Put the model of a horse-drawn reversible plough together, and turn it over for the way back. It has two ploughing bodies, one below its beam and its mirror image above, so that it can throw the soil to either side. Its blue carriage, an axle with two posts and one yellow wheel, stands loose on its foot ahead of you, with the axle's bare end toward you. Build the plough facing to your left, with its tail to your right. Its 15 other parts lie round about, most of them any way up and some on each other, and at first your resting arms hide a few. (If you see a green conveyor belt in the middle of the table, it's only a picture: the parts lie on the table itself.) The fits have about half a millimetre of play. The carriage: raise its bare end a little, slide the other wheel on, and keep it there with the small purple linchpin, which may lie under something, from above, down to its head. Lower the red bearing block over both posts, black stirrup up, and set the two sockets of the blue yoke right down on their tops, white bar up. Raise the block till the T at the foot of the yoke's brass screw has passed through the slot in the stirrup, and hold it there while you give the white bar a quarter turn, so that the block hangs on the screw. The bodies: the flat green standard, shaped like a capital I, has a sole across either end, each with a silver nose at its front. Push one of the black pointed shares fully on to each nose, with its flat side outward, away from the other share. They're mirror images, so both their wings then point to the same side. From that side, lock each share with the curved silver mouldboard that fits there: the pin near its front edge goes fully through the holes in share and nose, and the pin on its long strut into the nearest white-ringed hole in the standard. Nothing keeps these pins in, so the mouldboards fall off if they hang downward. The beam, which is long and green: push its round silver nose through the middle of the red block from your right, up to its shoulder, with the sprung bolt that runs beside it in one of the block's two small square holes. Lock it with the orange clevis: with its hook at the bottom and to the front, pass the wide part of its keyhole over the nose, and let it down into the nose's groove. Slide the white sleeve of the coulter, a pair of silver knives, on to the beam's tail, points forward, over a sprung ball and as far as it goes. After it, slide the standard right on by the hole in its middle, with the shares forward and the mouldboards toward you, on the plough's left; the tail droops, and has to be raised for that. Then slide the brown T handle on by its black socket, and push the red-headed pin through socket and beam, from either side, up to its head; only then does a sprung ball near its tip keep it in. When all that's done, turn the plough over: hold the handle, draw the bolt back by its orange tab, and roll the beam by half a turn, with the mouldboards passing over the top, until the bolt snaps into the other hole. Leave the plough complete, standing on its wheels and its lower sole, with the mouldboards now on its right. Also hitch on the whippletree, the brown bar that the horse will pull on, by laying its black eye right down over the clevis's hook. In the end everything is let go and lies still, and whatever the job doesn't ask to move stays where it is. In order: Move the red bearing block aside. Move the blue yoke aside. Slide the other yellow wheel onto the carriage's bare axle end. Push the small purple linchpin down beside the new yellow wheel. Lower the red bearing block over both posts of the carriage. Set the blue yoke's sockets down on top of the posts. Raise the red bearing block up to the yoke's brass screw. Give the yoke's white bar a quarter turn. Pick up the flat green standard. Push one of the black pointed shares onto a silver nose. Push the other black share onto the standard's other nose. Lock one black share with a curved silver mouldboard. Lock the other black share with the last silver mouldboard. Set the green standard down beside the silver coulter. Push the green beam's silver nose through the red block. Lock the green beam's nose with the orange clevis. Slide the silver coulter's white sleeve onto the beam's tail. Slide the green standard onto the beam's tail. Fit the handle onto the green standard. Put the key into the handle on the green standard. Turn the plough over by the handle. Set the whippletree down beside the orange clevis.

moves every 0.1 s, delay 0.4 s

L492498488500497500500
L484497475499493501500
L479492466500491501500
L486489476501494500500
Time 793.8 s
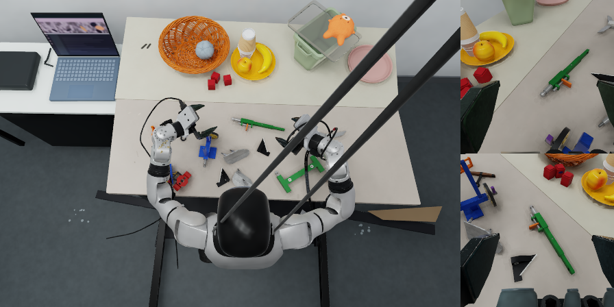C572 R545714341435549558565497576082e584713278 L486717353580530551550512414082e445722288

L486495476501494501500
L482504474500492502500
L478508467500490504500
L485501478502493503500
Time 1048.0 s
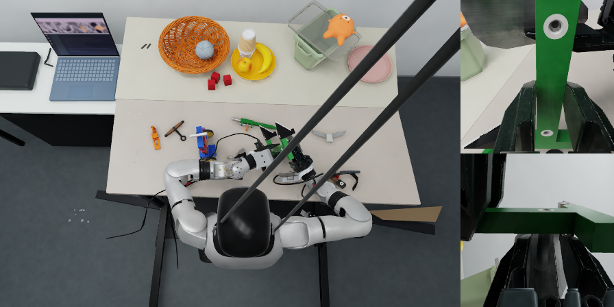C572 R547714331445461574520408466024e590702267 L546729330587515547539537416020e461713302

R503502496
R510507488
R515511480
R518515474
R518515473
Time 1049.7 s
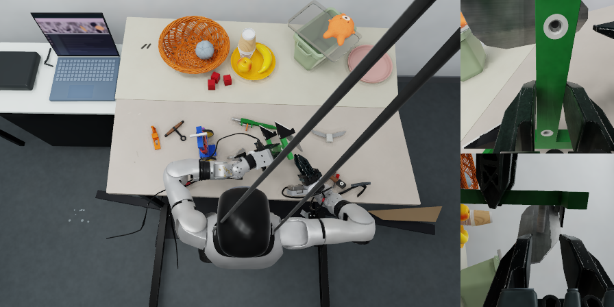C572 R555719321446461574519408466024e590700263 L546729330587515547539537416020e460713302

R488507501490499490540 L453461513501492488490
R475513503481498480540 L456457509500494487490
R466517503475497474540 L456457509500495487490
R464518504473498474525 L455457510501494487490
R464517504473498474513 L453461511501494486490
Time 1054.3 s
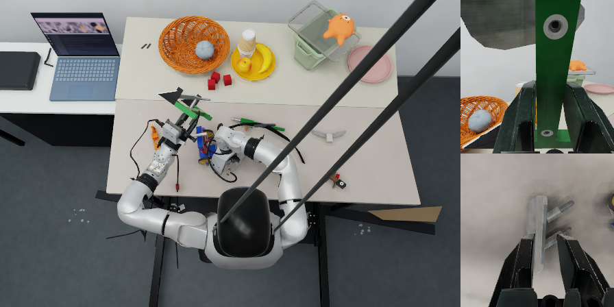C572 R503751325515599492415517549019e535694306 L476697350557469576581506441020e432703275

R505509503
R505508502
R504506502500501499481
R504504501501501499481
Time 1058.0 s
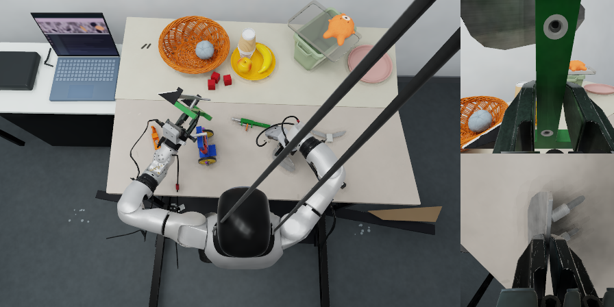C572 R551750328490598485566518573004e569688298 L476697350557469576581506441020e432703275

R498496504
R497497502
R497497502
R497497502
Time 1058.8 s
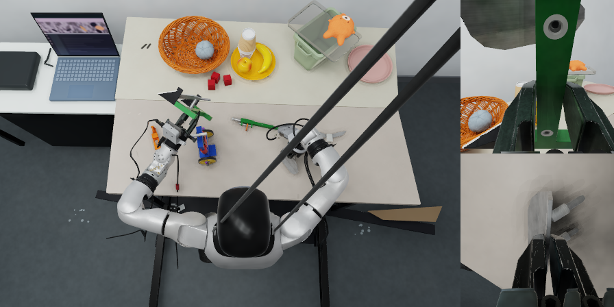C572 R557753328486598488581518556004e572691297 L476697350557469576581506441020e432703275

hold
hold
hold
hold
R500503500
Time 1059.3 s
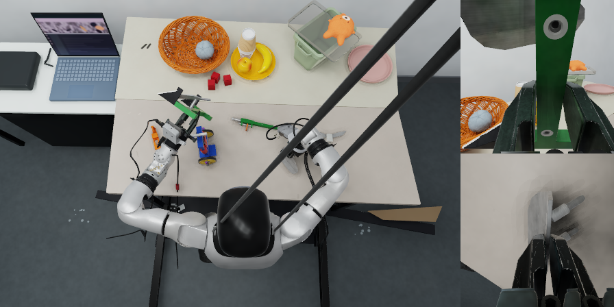C572 R556753328485598489581518556004e572691297 L476697350557469576581506441020e432703275

R499505501499500501497
R499507501
R499509500
R502508499
R502505499
R502504499
R501504498
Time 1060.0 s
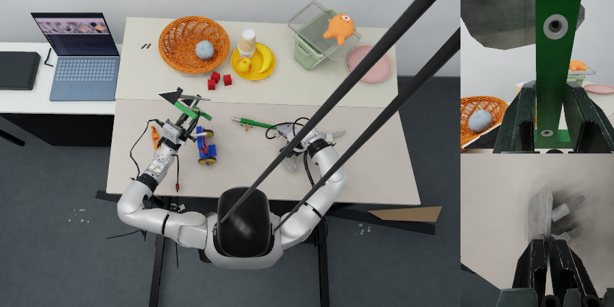C572 R555753329483598489581520556004e572691297 L476697350557469576581506441020e432703275

R501504498
R501503498
R500502499
R500502499
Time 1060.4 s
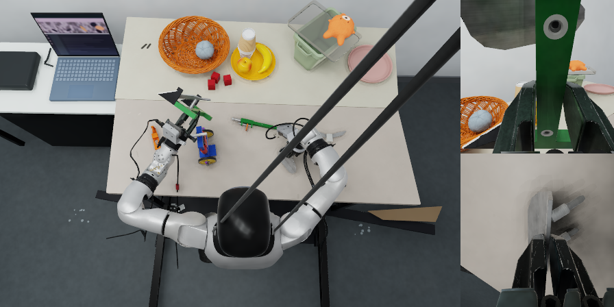C572 R555754329483598489581520556004e572692297 L476697350557469576581506441020e432703275

R500502499
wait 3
R501501499499500500516
R501501499499500500516
R501500500500500500512
R500497502
R500497502
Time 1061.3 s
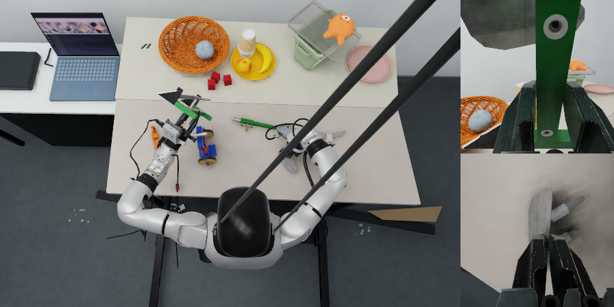C572 R555755329484598488581520556005e572692297 L476697350557469576581506441020e432703275

R499498502
R499498501
R499496501
R500495501
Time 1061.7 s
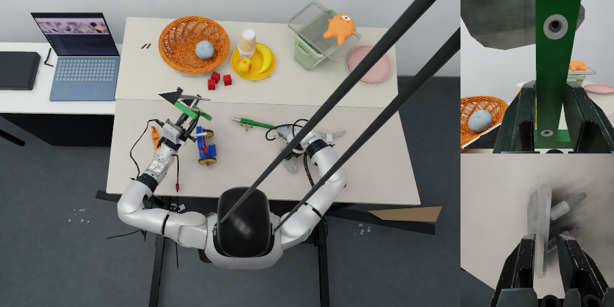C572 R556755328484598487581520556018e572692297 L476697350557469576581506441020e432703275

R502488502
R503481502
R506478502
R507478500
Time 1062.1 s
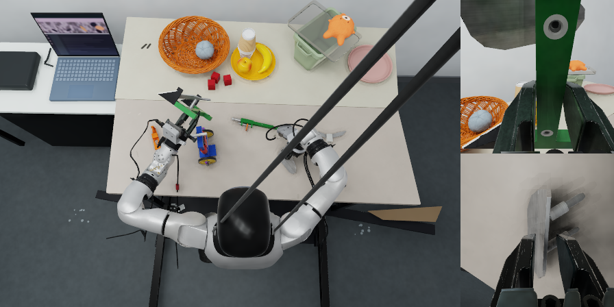C572 R556755328484598488581520556018e572692297 L476697350557469576581506441020e432703275

R506487499
R505495499
R503501499
R503501500
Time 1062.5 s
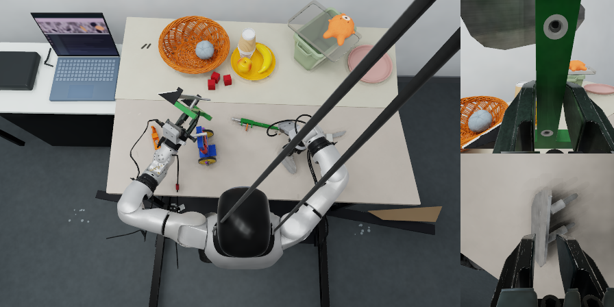C572 R556749330483598489580520557018e572689297 L476697350557469576581506441020e432703275

R502500500
R502500500
hold
hold
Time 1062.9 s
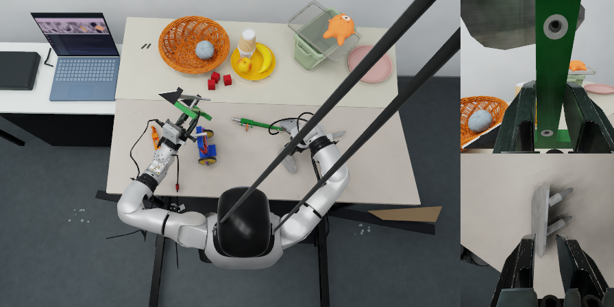C572 R557745330483598488580520556018e571687297 L476697350557469576581506441020e432703275

hold
hold
R509497506509494490540
R518493513518489481540
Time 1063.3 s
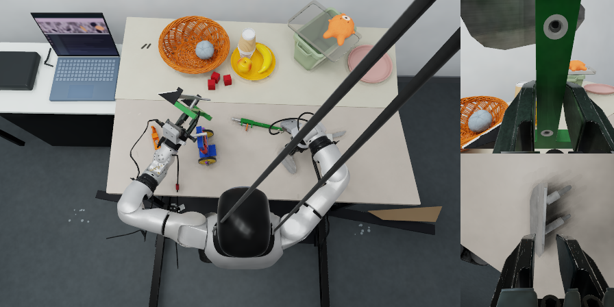C572 R557746330484598488581520556018e571687297 L476697350557469576581506441020e432703275

R523490517524484475540
R522488519526483474531
R521487519526482473519
R519487519526481473507
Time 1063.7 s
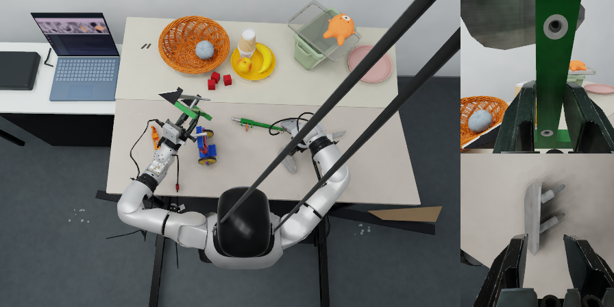C572 R560745331491599493580511559041e572686296 L476697350557469576581506441020e432703275

R516487517525480473500
R514485517525479473500
R509483516524477474500
R507483514523476473500
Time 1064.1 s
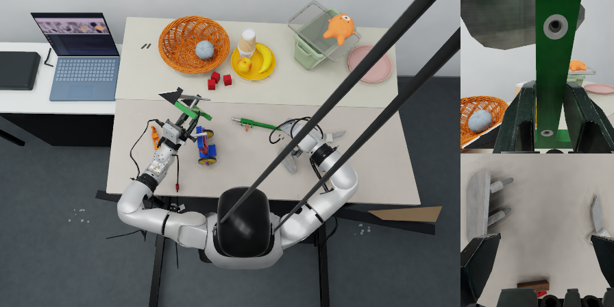C572 R567742337516596521567474570080e576684292 L476697350557469576581506441020e432703275

R503483512521475473500
R499483510520474473500
R496485508518473473500
R494487505517472473500
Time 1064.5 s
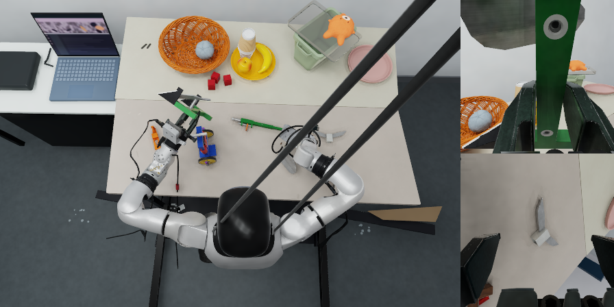C572 R573736343536573557530433567081e580685287 L476697350557469576581506441020e432703275

R489491502514470473500
R486492500513469473500
R482496497510467473500
R480501493507467474500
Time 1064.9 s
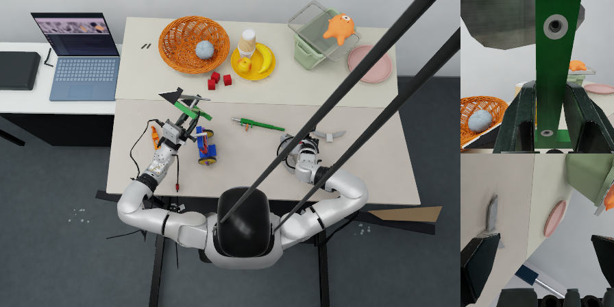C572 R574730347535548580493416554081e582685284 L476697350557469576581506441020e432703275

R479506489503466474500
R480510487501467473500
R481517483498466473500
R482523481495467473500e507503479
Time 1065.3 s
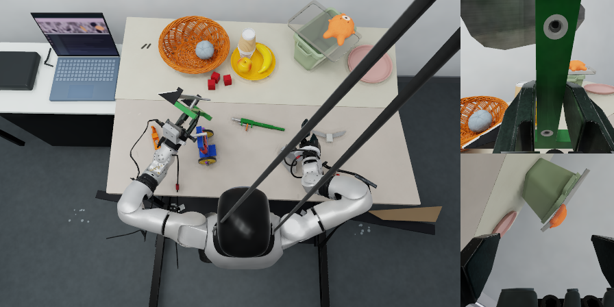C572 R569725348511523597447419525081e584685280 L476697350557469576581506441020e432703275

R486528477491467474500e507504478
R486526478490467474500
R484526478488467474500
R488532474486469474500
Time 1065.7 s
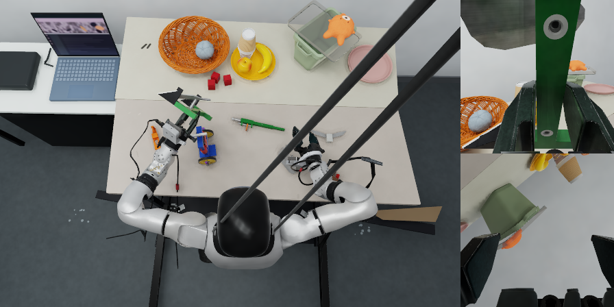C572 R562726345480520596420440495081e585683276 L476697350557469576581506441020e432703275

R492536471484470474500
R494538470484471474500
R497527479488481482500e500503503
R500515487493491492500e501504499
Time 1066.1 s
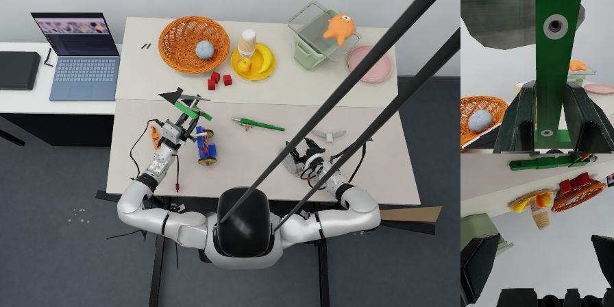C572 R557734338454539580412465467081e587683271 L476697350557469576581506441020e432703275

R500502497
R497497502
hold
R499502498
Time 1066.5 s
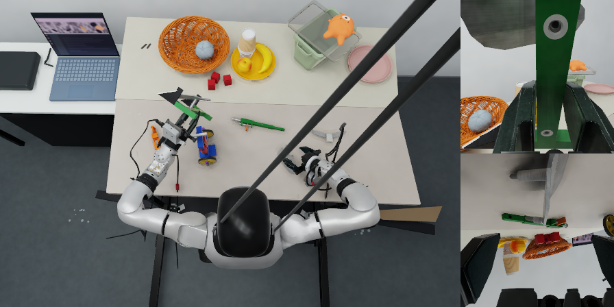C572 R556745329448563558418481446081e586682272 L476697350557469576581506441020e432703275

R499502498
hold
hold
hold
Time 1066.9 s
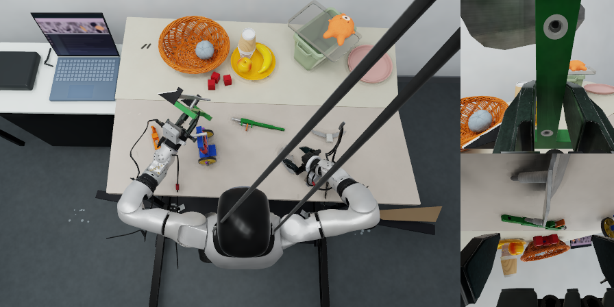C572 R556745330447563557419482444081e587683271 L476697350557469576581506441020e432703275

hold
R498502500500500500460
R497503501500500500460
R497504502501500500460
R498504502501501500470
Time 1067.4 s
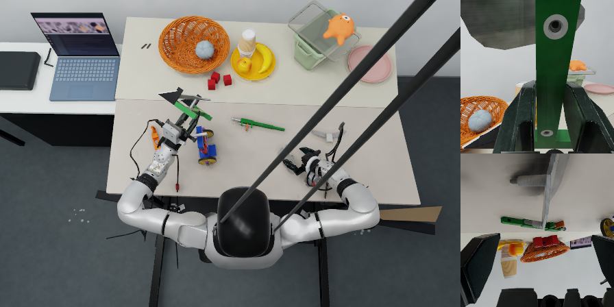C572 R556745329447563557419482444081e587683271 L476697350557469576581506441020e432703275

R498506503501501500482
R499507503501501500493
R499508503
R502505504
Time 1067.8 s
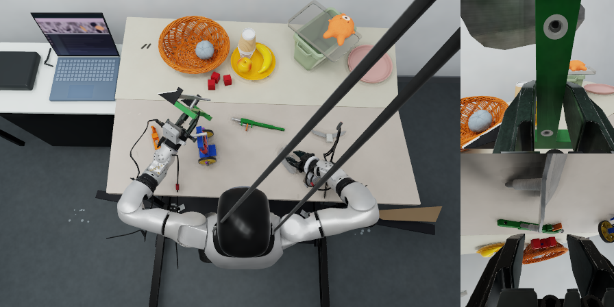C572 R554746329446563556420482443031e586684273 L476697350557469576581506441020e432703275

R501505504
R501506504
R501508504
R502506503
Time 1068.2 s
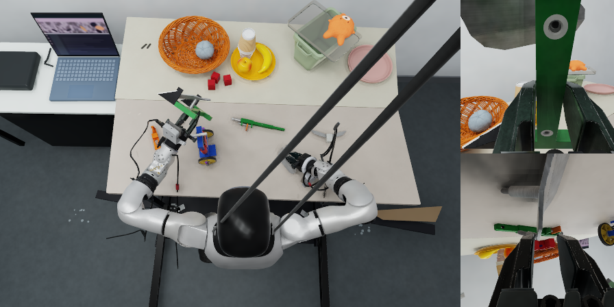C572 R553749330446563556420482443019e586685275 L476697350557469576581506441020e432703275

R502506503
R501507504
R501508504
R502506504
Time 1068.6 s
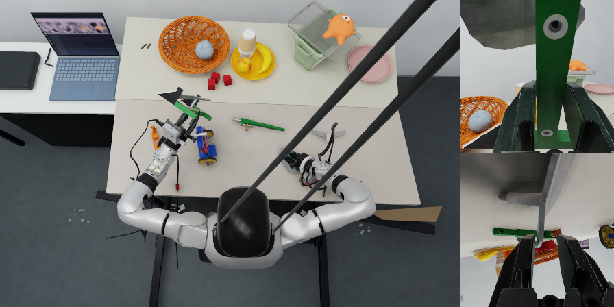C572 R552751331445563556420481443019e585686278 L476697350557469576581506441020e432703275

R503502503500502499481
R503500502500502499481
R503500501500501499492
R503500501
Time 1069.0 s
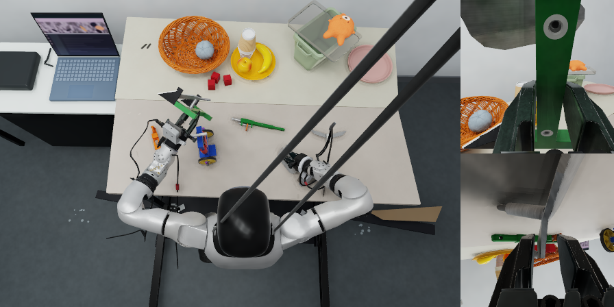C572 R551753331445563556420481443019e585687280 L476697350557469576581506441020e432703275

R503500501
R503500501
R502500500
hold
